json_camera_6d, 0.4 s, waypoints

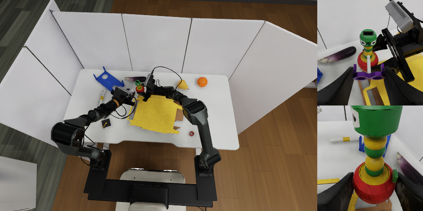R -121 -111 1102, -84 -13 53, 35 -88 33, 58. L -173 -80 1002, 50 -50 71, 85 47 -26, 43. Camera 1067, 1 -46 -89
{"right": {"position": [-0.121, -0.111, 1.102], "rotation": [-0.418, -0.464, -0.781, 0.347, -0.876, 0.334], "gripper": 0.058}, "left": {"position": [-0.173, -0.080, 1.002], "rotation": [0.199, -0.729, -0.655, 0.845, 0.465, -0.262], "gripper": 0.043}}

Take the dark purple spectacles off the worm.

{"right": {"position": [-0.121, -0.111, 1.102], "rotation": [-0.418, -0.464, -0.781, 0.347, -0.876, 0.334], "gripper": 0.047}, "left": {"position": [-0.253, -0.045, 1.106], "rotation": [0.294, -0.844, -0.449, 0.876, 0.426, -0.227], "gripper": 0.034}}
